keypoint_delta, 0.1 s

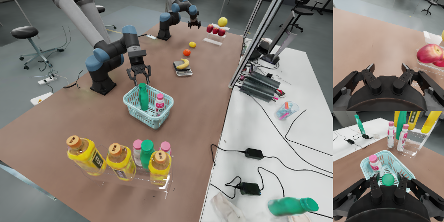R -106 527 629, 26 71 -65, -93 0 -38, 56. L 376 627 1794, 32 76 57, 94 -18 -28, 85. Camera 759, 5 78 63, 100 -7 0

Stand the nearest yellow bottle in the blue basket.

R503496494502500500493500498 L500500500495501501504500499
